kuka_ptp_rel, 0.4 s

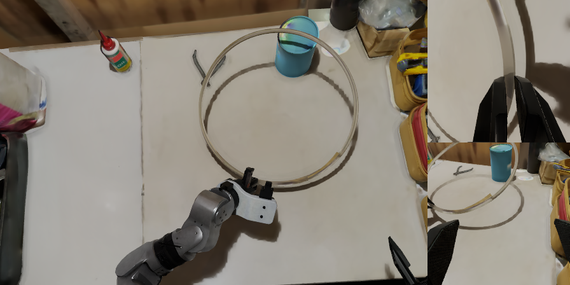R joints 22 -19 -68 -37 32 41 72, 169 -276 192, 90 37 -24, 38 -92 -1, 82. L joints -35 25 -46 -22 47 38 -66, 271 -16 54, 39 -47 -79, -82 22 -53, 7. Camera 152 -4 858, 25 10 -96, 1 -100 -10

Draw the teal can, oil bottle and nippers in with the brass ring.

L: PTP_REL {A1 -19.78, A2 -13.93, A3 3.00, A4 33.08, A5 -7.01, A6 -4.15, A7 1.29}
L: GRIP(0.0)
